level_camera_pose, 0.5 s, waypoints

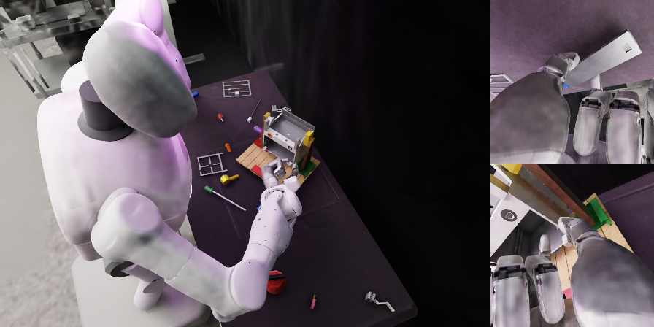R 150 943 647, 64 0 77, 77 0 -64, 22, tips -49 -78 195, -46 -107 194, -27 -77 96, -7 -80 91, 11 -88 81. L -286 1036 1055, 3 100 2, -59 0 80, 28, tips -48 77 193, -48 114 194, -27 77 97, -6 80 92, 12 87 83. Camera 1063, -1 83 56, 100 1 0
R537736412564500577577500436022t500500500i500500500m500500500r500500500l500500500 L428759514503600502441500580028t500500500i500500500m500500500r500500500l500500500

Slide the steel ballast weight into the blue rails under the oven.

R537736412564500577577500436025 L428754514503600502441500581016
